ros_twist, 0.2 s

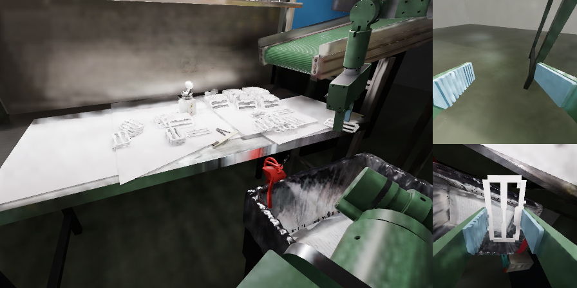R 261 -695 76, -5 -22 -97, -1 -98 22, 43. L 478 396 -304, 94 -1 -35, 0 -100 3, 86. Base. Head -44 30. Camera 119 -36 329, 62 -60 -50, -70 -72 0

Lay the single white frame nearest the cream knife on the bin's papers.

right_twist: {linear: {x: -0.281, y: -0.005, z: -0.152}, angular: {x: 0.28, y: -0.05, z: -0.25}}
right_gripper: {position: 0.028}
left_twist: {linear: {x: 0.000, y: 0.000, z: 0.000}, angular: {x: 0.00, y: 0.00, z: 0.00}}
left_gripper: {position: 0.086}
cmd_vel: {linear: {x: 0.000, y: 0.000}, angular: {z: 0.00}}
head: {pan: 0.00, tilt: 0.00}
